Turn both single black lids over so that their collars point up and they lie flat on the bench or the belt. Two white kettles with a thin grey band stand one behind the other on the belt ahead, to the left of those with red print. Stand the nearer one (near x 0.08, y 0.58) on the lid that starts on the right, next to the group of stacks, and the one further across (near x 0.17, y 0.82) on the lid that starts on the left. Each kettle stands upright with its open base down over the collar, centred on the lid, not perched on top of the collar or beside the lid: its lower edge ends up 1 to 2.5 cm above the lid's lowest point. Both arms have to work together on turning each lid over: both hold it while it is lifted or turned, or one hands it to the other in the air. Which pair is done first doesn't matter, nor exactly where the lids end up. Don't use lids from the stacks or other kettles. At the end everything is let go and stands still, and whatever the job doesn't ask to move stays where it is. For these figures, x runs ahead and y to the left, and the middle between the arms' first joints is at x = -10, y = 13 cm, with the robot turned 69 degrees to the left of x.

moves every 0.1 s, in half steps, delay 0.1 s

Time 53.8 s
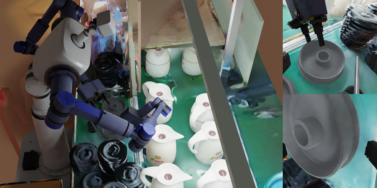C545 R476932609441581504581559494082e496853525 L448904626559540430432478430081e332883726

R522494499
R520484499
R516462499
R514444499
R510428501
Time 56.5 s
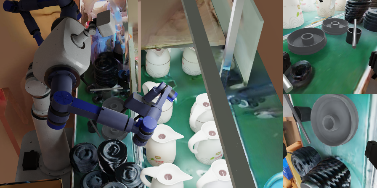C545 R482905609442581504581558495082e501839523 L412912673569531434430501428081e315839774

hold
hold
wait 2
R499500508497498490500e505486508
R502500528492490467500e515454539
R509500551490480443500e523414576
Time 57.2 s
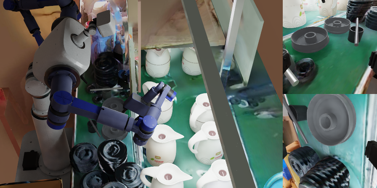C545 R482906610451587499587549495082e501832529 L412912673569531434431501428081e315838775

R518494565491474423500e519378606
R523488570498466410500e504354623
R525480568504458408500e481340631
R522476556508456418500e459346626
R517476541509456432500e445368608
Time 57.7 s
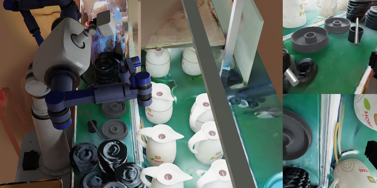C545 R488903628529596497593472523082e501801555 L412912673569531434431501428081e315838775

R510482525505460452500e446400583
R505490510502474474500e463440548
R504496502501492490500e485478517
hold
hold
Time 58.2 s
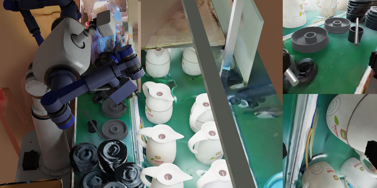C545 R489901631550586507578452539082e493784570 L412912673569531434431501428081e315838775

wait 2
R500500504502500500500e502504498
R501504510508504499500e508516495
R505510520518510499500e515532493
R506516532524512500500e521546487
R507518541530516500500e525562486
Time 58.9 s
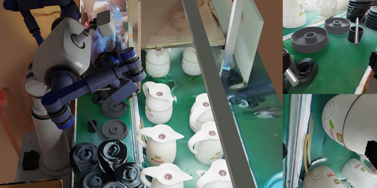C545 R491902636552584514579446528082e495791568 L412912673569531434431501428081e315838775

R509518547538522501500e525574482
R509518551544526503500e523584480
R506516553548528505500e522594477
R506514553552530506500e516602475
R507512549554532508500e510604477
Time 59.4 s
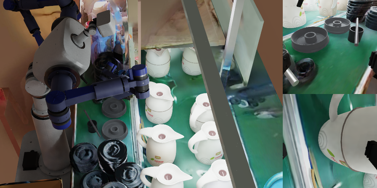C545 R494906650557574536582446481082e501813563 L412912673569531434431501428081e315838775

R505510542553532510500e504604474
R506506536553534512500e496604476
R506504528551534512500e490600475
R506502522547530511500e486594477
R505500514543528511500e484582477
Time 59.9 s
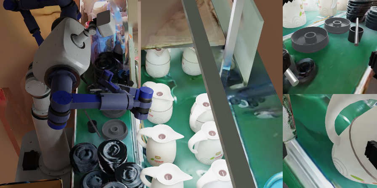C545 R496907660564558550573476435082e500839557 L412912673569531434431501428081e315838775

R505500508537524511500e481570481
R504500504532520508500e483556483
R502500500524514506500e487542489
R500500500512508503500e492524493
Re496508500
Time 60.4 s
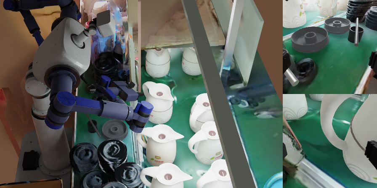C545 R497907660569549553561499421082e496852553 L412912673569531434431501428081e315838775

hold
hold
hold
hold
R507504509502496498486
R515510517504494494486
